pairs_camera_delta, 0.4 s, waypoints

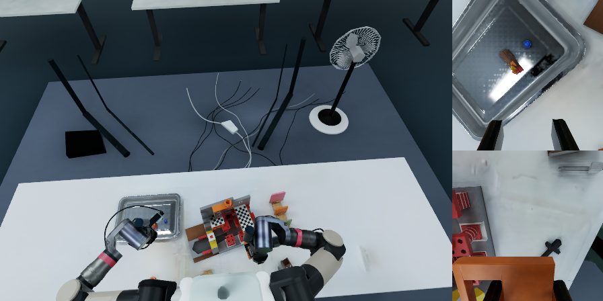R 131 454 1191, -3 60 80, 29 77 -57, 41. L -371 385 1272, -1 25 97, 76 63 -15, 45. Camera 1426, -2 -57 -82

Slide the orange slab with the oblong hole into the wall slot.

R: position x=-74 y=-45 z=+97 rotation rx=+0.7 ry=-0.1 rz=-3.0 grip=-41 | L: position x=+0 y=+0 z=+0 grip=+1
